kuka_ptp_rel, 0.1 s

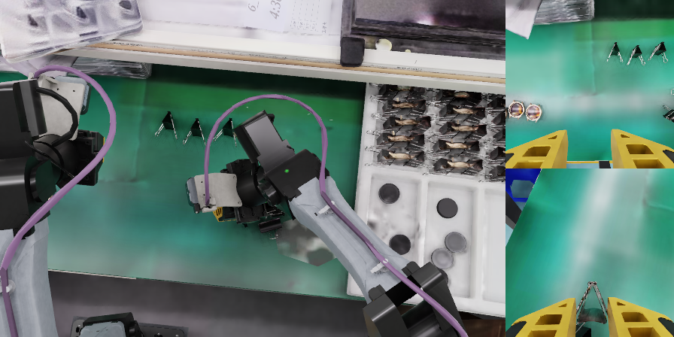R joints 38 102 75 -43 -35 -64, 250 89 115, -13 62 -77, 95 30 8, 17. L joints 12 77 99 -84 6 12, 274 273 309, 49 1 -87, -1 -100 -1, 25. Camera 57 10 1046, 27 3 -96, 10 -100 0

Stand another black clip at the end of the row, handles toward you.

R: PTP_REL {A1 0.26, A2 -1.83, A3 -2.00, A4 3.31, A5 2.74, A6 6.49}
R: GRIP(0.0)
L: GRIP(26.3)
